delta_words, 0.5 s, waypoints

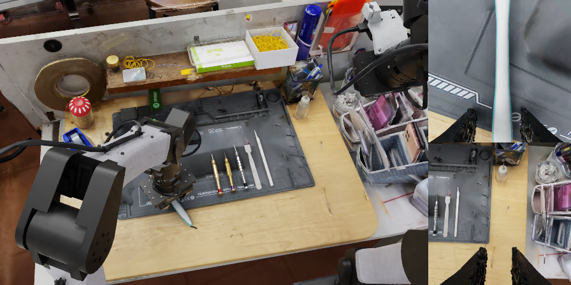R 258 502 446, -9 88 47, 98 -1 21, 21. L -95 797 359, 0 100 -2, 80 1 60, 36. Camera 813, 0 84 54, 100 0 0

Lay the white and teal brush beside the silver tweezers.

R right 0 tipaway 0 open 1 L away 2 tipaway 0 close 15
